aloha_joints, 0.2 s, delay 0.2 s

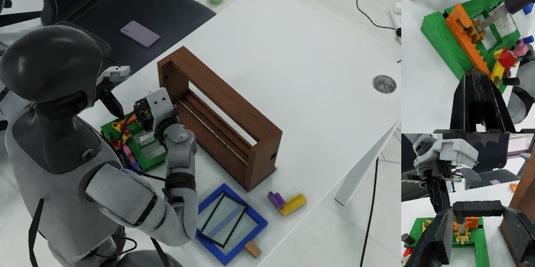R joints -30 -13 37 -2 15 20 30, 257 106 100, 26 93 -27, 96 -27 -1, 52. L joints -45 79 -71 13 -68 15 -56, 214 167 38, 1 -78 -62, -70 -45 56, 0. Camera -168 -475 1054, 40 38 -84, 69 -72 0
[-0.789, 1.375, -1.239, 0.220, -1.192, 0.270, -0.983, 0.00, -0.517, -0.227, 0.644, -0.034, 0.270, 0.345, 0.528, 0.66]

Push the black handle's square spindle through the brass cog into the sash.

[-0.776, 1.367, -1.255, 0.227, -1.181, 0.283, -0.962, 0.00, -0.509, -0.225, 0.647, -0.013, 0.264, 0.321, 0.532, 0.15]
